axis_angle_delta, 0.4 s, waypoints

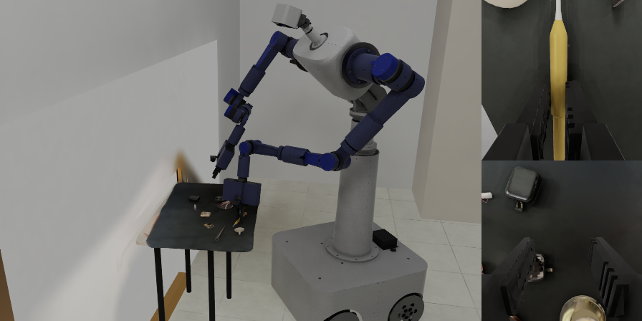R 437 -225 110, 44 -16 -88, -33 -94 0, 33. L 426 70 31, 14 15 -98, 72 -70 0, 9. Camera 1007 1675 898, -32 -88 -34, -94 34 0

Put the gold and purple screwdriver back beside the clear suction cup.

right position: -0.2 0.5 -0.1; rotation: 0.35 -0.17 0.92 0.4; gripper: 3.3
left position: -0.1 -0.1 -0.7; rotation: -0.82 0.16 -0.56 0.3; gripper: 0.2
